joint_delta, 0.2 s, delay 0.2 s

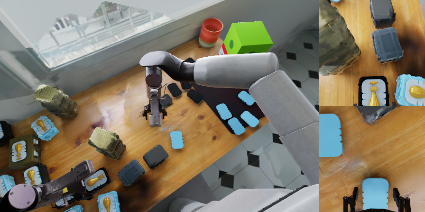R joints 91 6 -129 -51 30 -31 65, 454 -54 27, -23 12 -97, 44 90 0, 69. L joints -81 84 102 -107 -26 14 -59, 318 290 67, 1 -42 -91, -100 -3 1, 70. Camera 181 80 772, 37 -21 -90, -48 -88 1

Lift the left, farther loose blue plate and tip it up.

R491497497502494502491497 L493526488515408472470500
